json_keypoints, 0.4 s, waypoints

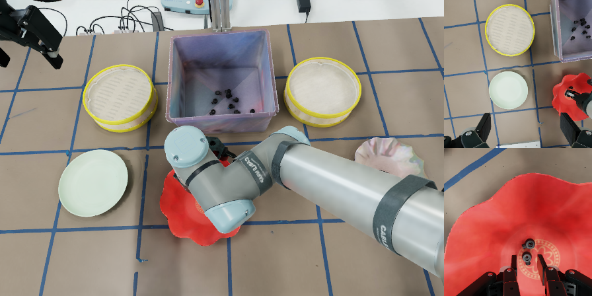R 395 67 34, 0 1 -100, -50 -87 -1, 32. L 517 304 428, 0 0 -100, -12 -99 0, 89. Camera 187 -18 791, 41 3 -91, -3 -100 -5
{"right": {"points": [395.0, 66.2, 154.3, 407.9, 89.2, 34.4, 382.2, 44.5, 34.1]}, "left": {"points": [517.2, 304.4, 548.4, 510.0, 250.1, 428.4, 523.2, 358.6, 428.4]}}

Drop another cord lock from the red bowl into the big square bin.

{"right": {"points": [395.0, 65.9, 138.9, 407.4, 88.5, 19.0, 381.9, 44.2, 18.9]}, "left": {"points": [517.0, 304.4, 548.4, 510.1, 250.1, 428.4, 523.2, 358.7, 428.4]}}
